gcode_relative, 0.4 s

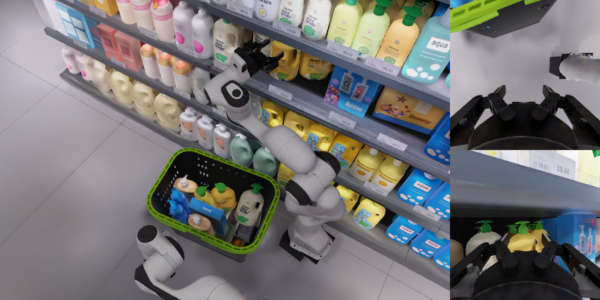R 435 -513 972, -22 -96 20, -98 21 -4, 74. L 322 304 444, -5 2 -100, -100 3 5, 85. Camera -166 485 1991, 36 -42 -83, -76 -65 0

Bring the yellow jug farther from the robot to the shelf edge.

T1 G91 G1 X1.4 Y-7.8 Z1.4 A-0.1 B0.2 C0.1 S74.7
T2 G91 G1 X0.0 Y0.0 Z0.0 A0.0 B0.0 C0.0 S85.0
